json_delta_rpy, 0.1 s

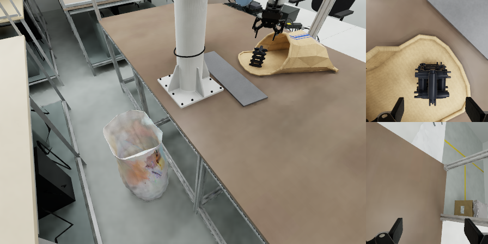R 687 -871 275, 43 -56 -71, 11 -75 66, 88. L 425 -54 166, 0 0 -100, -58 81 0, 88. Camera -474 -682 634, 34 57 -75, 85 -52 -2

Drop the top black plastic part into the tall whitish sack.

{"left": {"position": {"x": 0.1, "y": -0.3, "z": -0.3}, "grip": 0.95}}
